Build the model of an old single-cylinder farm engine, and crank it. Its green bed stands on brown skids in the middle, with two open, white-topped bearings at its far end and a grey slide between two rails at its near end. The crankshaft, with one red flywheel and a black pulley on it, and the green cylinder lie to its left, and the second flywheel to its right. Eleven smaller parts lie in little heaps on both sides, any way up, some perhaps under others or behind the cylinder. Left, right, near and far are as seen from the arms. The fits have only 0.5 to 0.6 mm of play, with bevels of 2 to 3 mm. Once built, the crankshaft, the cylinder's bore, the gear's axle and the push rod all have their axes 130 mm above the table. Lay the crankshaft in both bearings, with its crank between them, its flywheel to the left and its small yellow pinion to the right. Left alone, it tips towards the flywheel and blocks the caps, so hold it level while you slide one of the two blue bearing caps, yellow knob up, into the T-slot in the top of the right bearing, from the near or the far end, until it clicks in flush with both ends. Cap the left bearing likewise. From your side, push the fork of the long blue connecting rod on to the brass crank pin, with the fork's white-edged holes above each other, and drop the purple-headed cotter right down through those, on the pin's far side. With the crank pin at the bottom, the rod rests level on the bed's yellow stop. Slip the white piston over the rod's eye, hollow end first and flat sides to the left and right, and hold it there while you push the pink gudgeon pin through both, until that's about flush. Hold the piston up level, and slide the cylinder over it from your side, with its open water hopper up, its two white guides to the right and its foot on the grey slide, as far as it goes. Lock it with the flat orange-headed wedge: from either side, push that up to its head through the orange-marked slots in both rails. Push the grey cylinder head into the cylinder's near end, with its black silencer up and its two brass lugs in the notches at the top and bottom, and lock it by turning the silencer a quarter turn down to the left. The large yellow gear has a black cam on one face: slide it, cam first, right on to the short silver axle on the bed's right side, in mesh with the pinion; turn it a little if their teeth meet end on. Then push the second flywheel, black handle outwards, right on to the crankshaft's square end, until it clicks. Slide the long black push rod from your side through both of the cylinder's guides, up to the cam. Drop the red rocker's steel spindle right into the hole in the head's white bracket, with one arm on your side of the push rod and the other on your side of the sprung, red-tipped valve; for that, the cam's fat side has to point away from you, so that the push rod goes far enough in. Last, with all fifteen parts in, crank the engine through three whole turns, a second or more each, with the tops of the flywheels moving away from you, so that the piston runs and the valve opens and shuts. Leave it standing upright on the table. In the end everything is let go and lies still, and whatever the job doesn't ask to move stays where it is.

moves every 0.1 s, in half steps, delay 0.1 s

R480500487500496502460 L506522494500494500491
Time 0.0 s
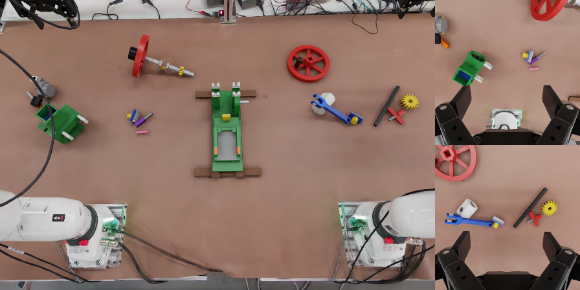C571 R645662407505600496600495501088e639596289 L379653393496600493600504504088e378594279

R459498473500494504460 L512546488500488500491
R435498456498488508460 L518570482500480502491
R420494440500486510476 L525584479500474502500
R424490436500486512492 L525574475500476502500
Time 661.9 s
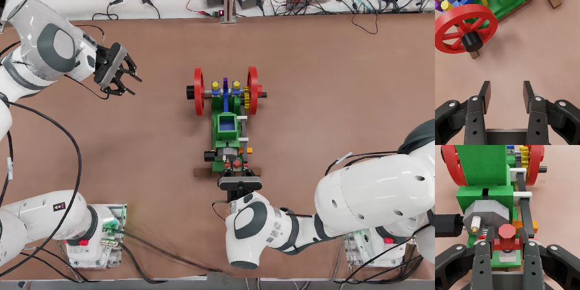C571 R511722310499550586600501501033e595605270 L427689366542591500454521414043e389593251

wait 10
R498496492
R498490482
R499482470
R501476460
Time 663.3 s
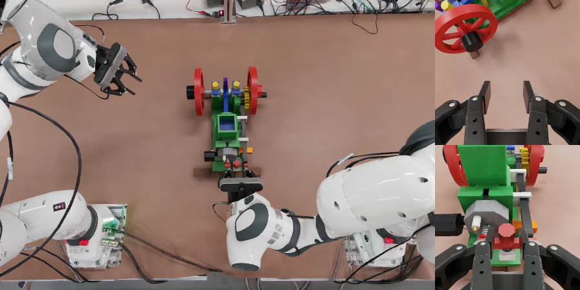C571 R511721308497550587600501502033e596604269 L427689366542591500454521414043e389593251

R501464452496504502500
R503454448492508504500
R497426464484512508520
R490402482480514511520
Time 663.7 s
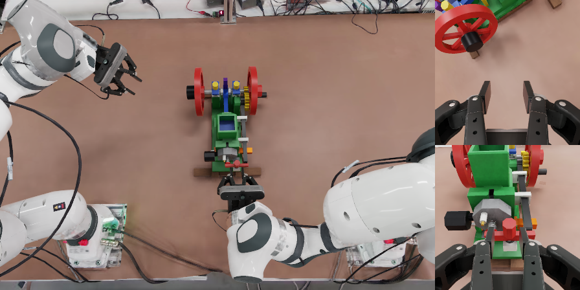C571 R510715301496550586600505501033e600602267 L427689366542591500454521414043e389593251

R484382512474516515519
R481374532469516519506
R483382554463516523500
R486390566461516525500
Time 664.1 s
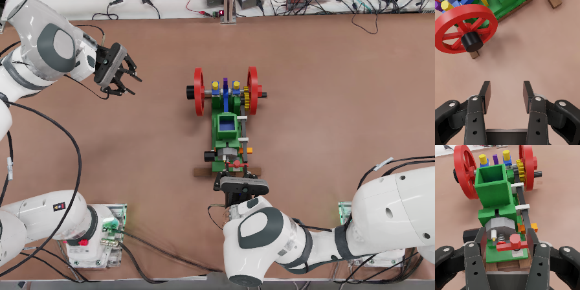C571 R509697304498559581598516491052e612597264 L427689366542591500454521414043e389593251

R492404574459516527500
R494412578459516529500
R498422580459516531500
R500428582459516531500
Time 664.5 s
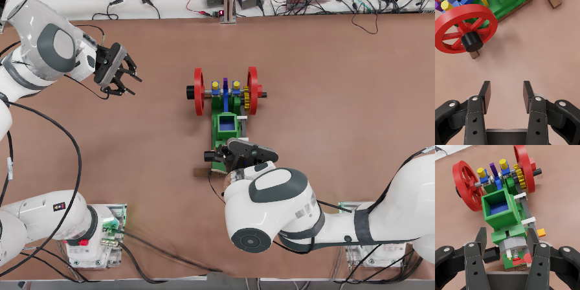C571 R510681318494573568592531475052e625593263 L427689366542591500454521414043e389593251

R504440580461514529500
R506446580463514529500
R500460562469508523500
R504466564471508523500
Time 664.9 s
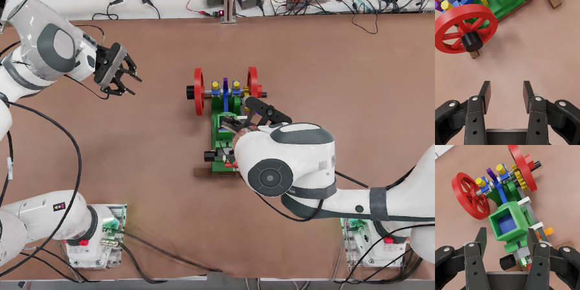C571 R512673330489582556584538461052e632592262 L427689366542591500454521414043e389593251

R508470566471508523500
R510472566473508521500
R518472575475508523500
R522474579473508525500
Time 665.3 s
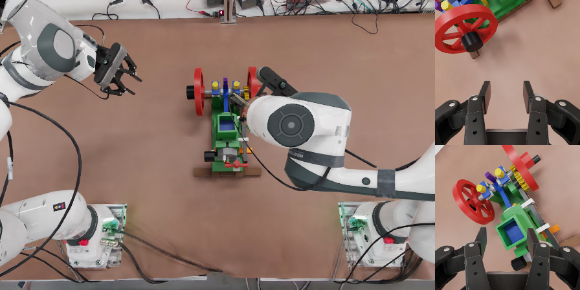C571 R515670338484586548577541452052e635592263 L427689366542591500454521414043e389593251

R522478573475508523500
R528484577475508525500
R532490579475508525500
R532492573477508525500
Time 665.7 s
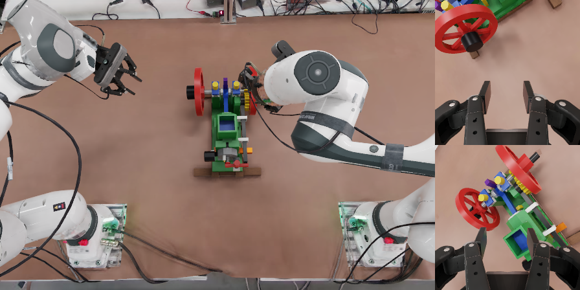C571 R520668350477589538569543441052e637592264 L427689366542591500454521414043e389593251

R538496577479508523500
R540500577479508525500
R542504577477508525500
R546508579477510527500
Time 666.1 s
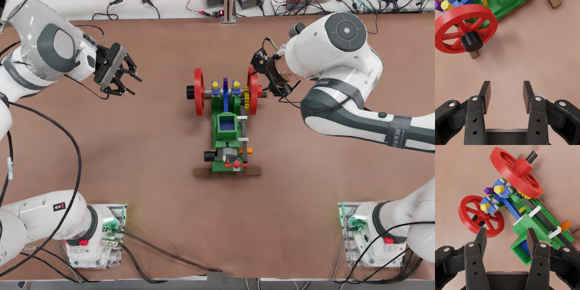C571 R528669360469591529560542432052e639592266 L427689366542591500454521414043e389593251

R548514579477510527500
R544514573481510526500
R544522573481510526500
R544528575481512526500
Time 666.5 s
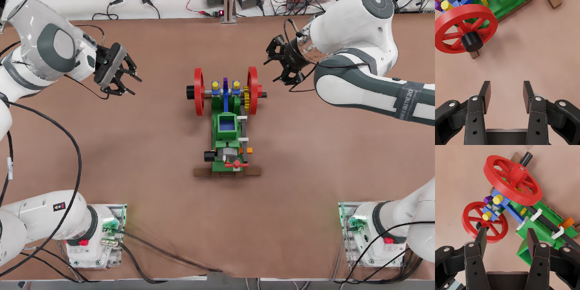C571 R537672369460589520549539423052e641592268 L427689366542591500454521414043e389593251

R540530573481512526500
R542538577481512526500
R542544577481512524500
R540544573483512522500
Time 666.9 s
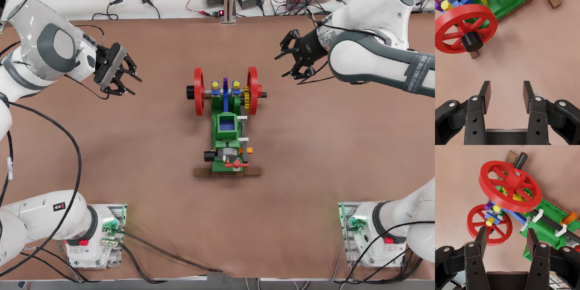C571 R547678377448585512537535414052e641593271 L427689366542591500454521414043e389593251

R542550571481512522500
R544554569481512524500
R540550565483512522500
R542558563483512520500
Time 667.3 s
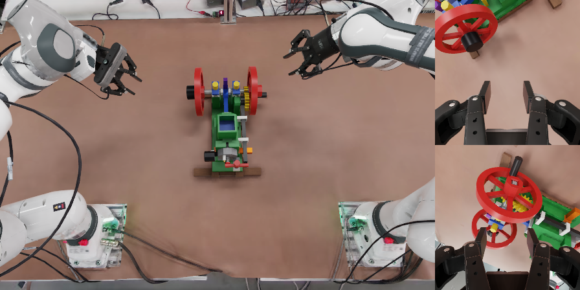C571 R554686382440579506527527408052e639593276 L427689366542591500454521414043e389593251

R542562561483512522500
R538562559485510520500
R540570559485510520500
R538576557488512518500
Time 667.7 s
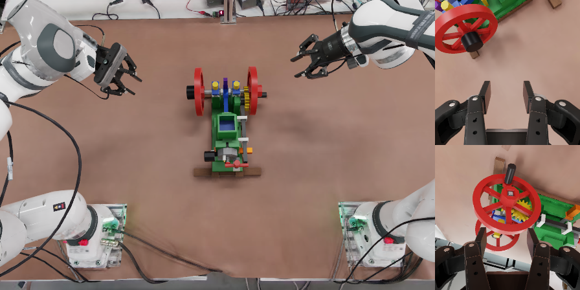C571 R561695385432573501519518403052e635594281 L427689366542591500454521414043e389593251

R532576557490510518500
R525584551490510516500
R517592546490510516500
R513592546492510516500
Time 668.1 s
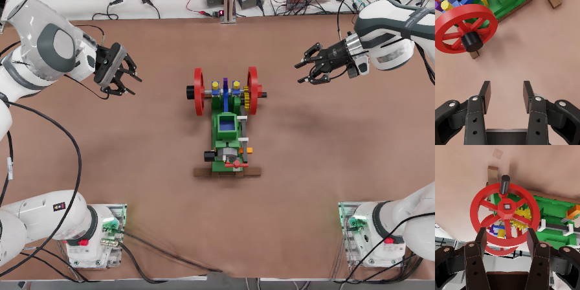C571 R565705386426567498512511401052e630596288 L427689366542591500454521414043e389593251

R497596542494510514500
R485598540494510512500
R473598537496508512500
R475572539500506508500
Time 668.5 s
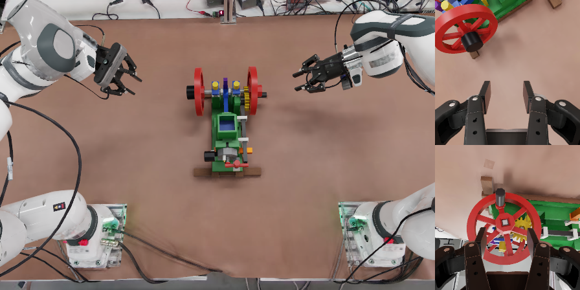C571 R564719385421562497507504400052e623600295 L427689366542591500454521414043e389593251

R465568541500506508500
R457560543500506510500
R451558543500506510500
R465548543504504508500
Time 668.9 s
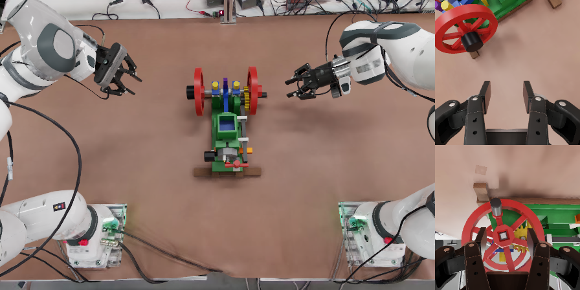C571 R558727384419558496504499400052e618604301 L427689366542591500454521414043e389593251

R469544545506504504500
R471538545506504504500
R471532545506504504500
R473530543508502504500
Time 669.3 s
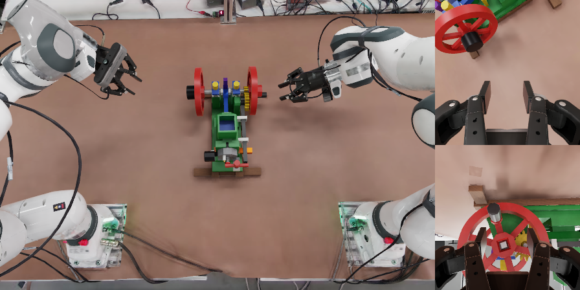C571 R552732384418557496503497400052e614608304 L427689366542591500454521414043e389593251

R481528544508502504500
R485526544508502502500
R487526544508502502500
R485526544510502502500
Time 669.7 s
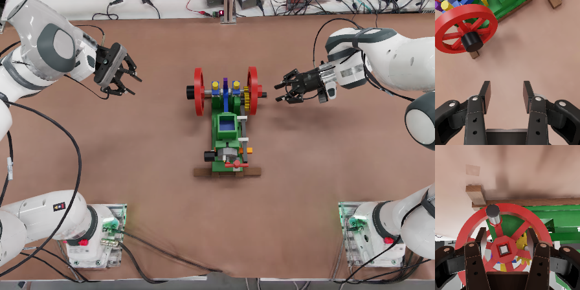C571 R550733384418557495503496400052e613609305 L427689366542591500454521414043e389593251

R483526542510502502500
R483528542510502502500
R489526542510504502500
R493524542510504500500
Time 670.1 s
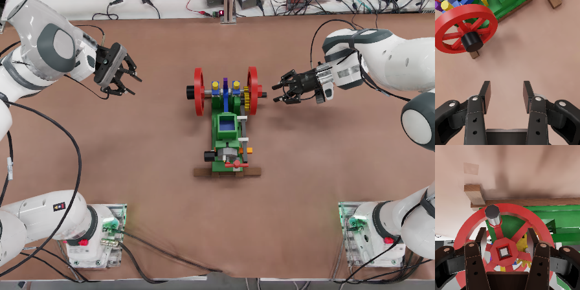C571 R548734384417556495503496400052e612610306 L427689366542591500454521414043e389593251

R497520542510504500500
R499518542510502500500
R499518544510502500500
R499518542510502500500
R499518542510502500500
R501520542510502500500
R501520540510502500500
R501520540510502500500
R501520540510504500500
R501518540510504500500
R501518540510504500500
R500500500500500500500
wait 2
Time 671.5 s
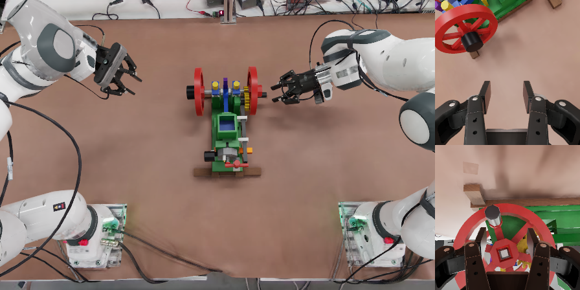C571 R547735383417555494504496400052e611610306 L427689366542591500454521414043e389593251

R504498506
R506496512
R506496512
R506496512
R506496512
R506496512
R506496512
R506498510
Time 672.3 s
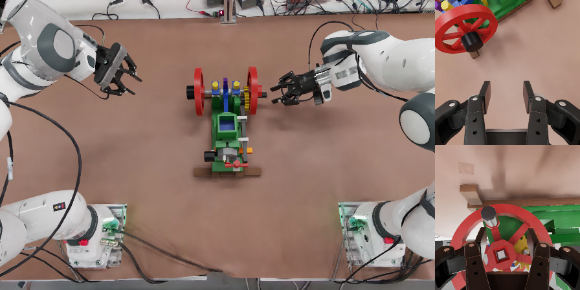C571 R547735383417555494504496400052e611610306 L427689366542591500454521414043e389593251

R504498510
R502500506
R500502504
R500502504
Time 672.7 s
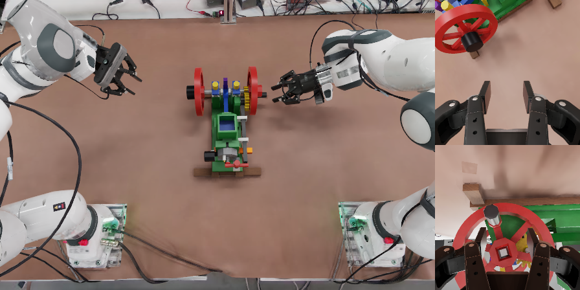C571 R548734384417555495503496400052e612610306 L427689366542591500454521414043e389593251

R500502504
R498506510
R498510516504500498500
R497512524
R497516528506502498500
R497518526506502498500
R497522528506502498500
R493526530508502498500
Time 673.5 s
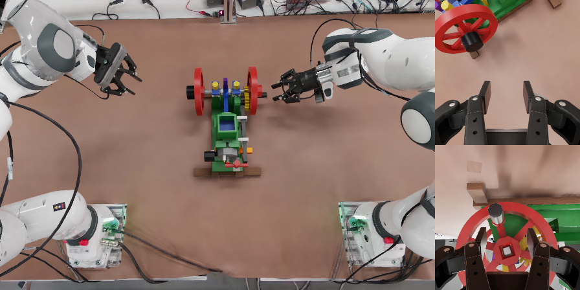C571 R548734385417555496503497400052e612610306 L427689366542591500454521414043e389593251

R493526530508500498500
R491530532508500498500
R491534534508500498500
R491536532508502498500
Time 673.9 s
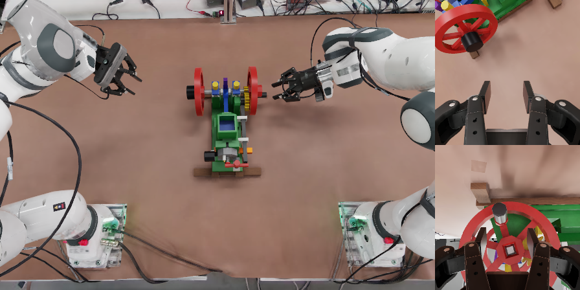C571 R548734387417556497502498400052e612610307 L427689366542591500454521414043e389593251

R491536530508500500500
R491532526508500500500
R491528524508500500500
R489526522506502502500
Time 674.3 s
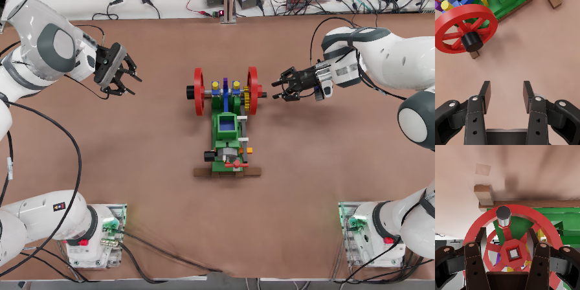C571 R548735388418557497502499400052e611611307 L427689366542591500454521414043e389593251

R489526520506502502500
R489526520506502502500
R489526520506500500500
R489526520506500500500
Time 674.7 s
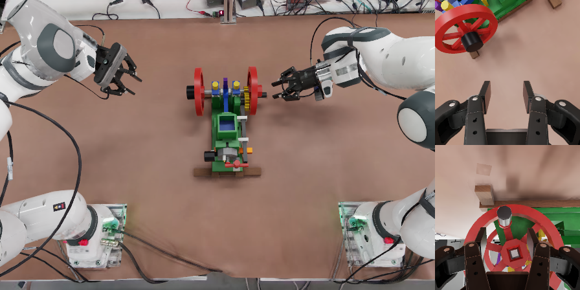C571 R548735388417556498502499400052e611611308 L427689366542591500454521414043e389593251

R489526520506500500500
R492526518506500500500
R492526518506500500500
R492528518506500500500
R492528518506500500500
R487532520506500500500
R483536520508500500500
R481542522508500502500
R479544523508500502500
R479546523508500502500
R479546525508500500500
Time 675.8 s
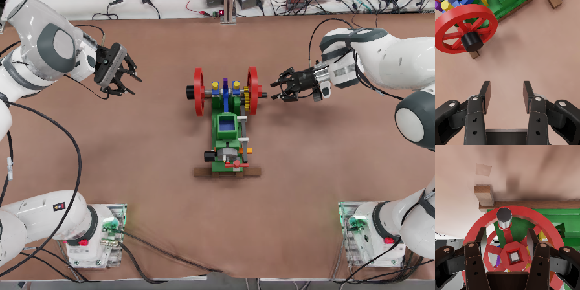C571 R547737388417556498502499400052e610612309 L427689366542591500454521414043e389593251

R477544523508500500500
R473542523508500500500
R471542523508500502500
R471542521506502500500
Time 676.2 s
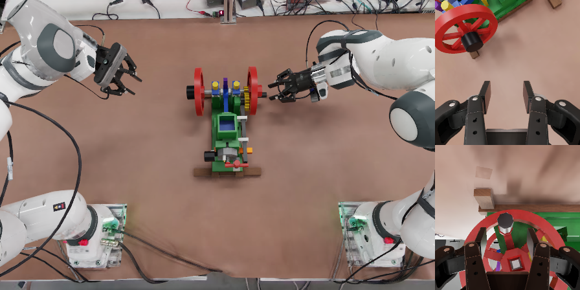C571 R545739389417556498503500400052e608614310 L427689366542591500454521414043e389593251

R471542521506502500500
R471542521506502500500
R471542519506500500500
R473542519506500500500
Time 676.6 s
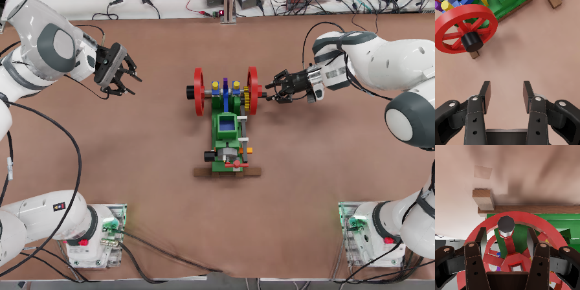C571 R542741389417556498503500400052e607615311 L427689366542591500454521414043e389593251

R477540519506502500500
R475540519506502500500
R475540519508502500500
R477538519508500500500
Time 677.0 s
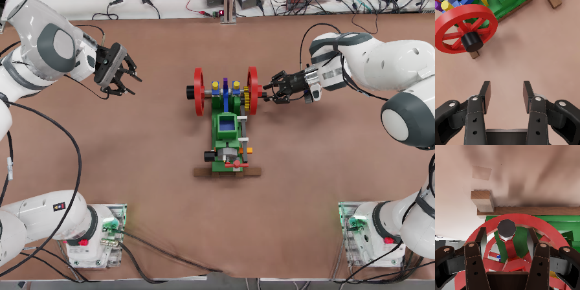C571 R540742389417556498503500400052e606617312 L427689366542591500454521414043e389593251

R482534518508500500500
R484532518506502500500
R486530518506502500500
R488530518506502500500
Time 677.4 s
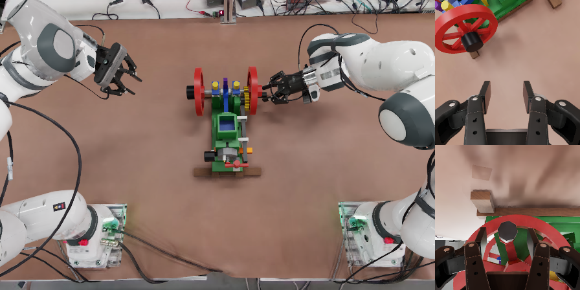C571 R539743389417556498503500400052e605617312 L427689366542591500454521414043e389593251

R488530518506502500500
R488530516506502500500
R488530516506500500500
R488530516506500500500
R488530516506500500500
R490530516506500500500
R490530516506500500500
R490528514
R492522510
